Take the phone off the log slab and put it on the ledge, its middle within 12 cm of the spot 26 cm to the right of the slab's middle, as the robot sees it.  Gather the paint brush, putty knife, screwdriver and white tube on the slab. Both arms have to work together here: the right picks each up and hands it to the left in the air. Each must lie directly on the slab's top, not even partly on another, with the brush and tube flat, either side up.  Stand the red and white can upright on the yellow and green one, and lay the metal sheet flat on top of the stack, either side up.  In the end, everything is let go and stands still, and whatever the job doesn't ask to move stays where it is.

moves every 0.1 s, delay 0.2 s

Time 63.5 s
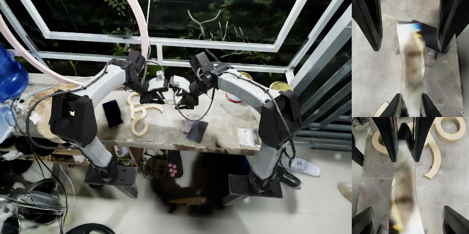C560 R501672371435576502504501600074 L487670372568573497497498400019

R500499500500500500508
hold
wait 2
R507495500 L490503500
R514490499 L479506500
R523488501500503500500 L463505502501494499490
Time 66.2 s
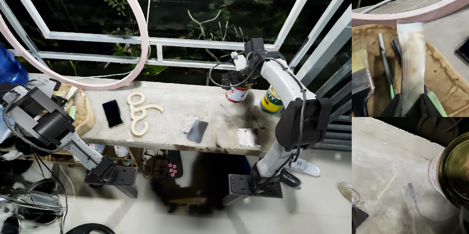C560 R565670394483591537596507526097 L367681382516573566597501475019

R539508507494522493500 L436502506500476497490
R531508503495518493500 L451499506501481498490
R527507501496514494500 L461497505502485499490
R521507499497510495500 L475495504502490499490
R517508498497507496500 L482494504502494500490
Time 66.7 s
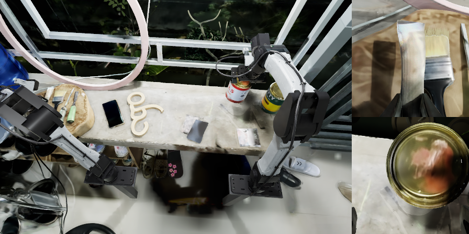C560 R576670398496594535600503503097 L345685383499574567600498503019

R514508497497506496500 L486493504502496501490
R513508497497505496500 L487492504502497502490
R513507497497504496500 L487492504502497502490
R513507497497504496500 L487492504502498502490
R510506497497503496500 L490494503
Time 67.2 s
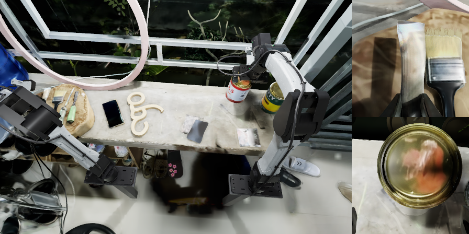C560 R577671398498594534600502500097 L343685384497574567600497507019

R506504497498502497500 L494497501
R503502498 L498500501
R501501499
hold
hold
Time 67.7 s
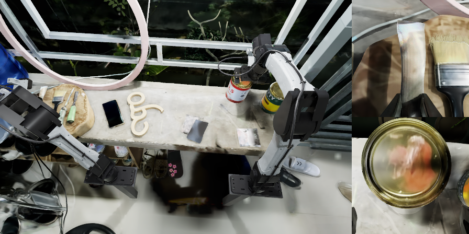C560 R580672398502595532600499497097 L341684384496573568600498508019

hold
R499514500 L501504500
R499526501 L501510500
R498541498 L502516500
R498549494 L505522498
R498545493497500501500 L508525496498500496490
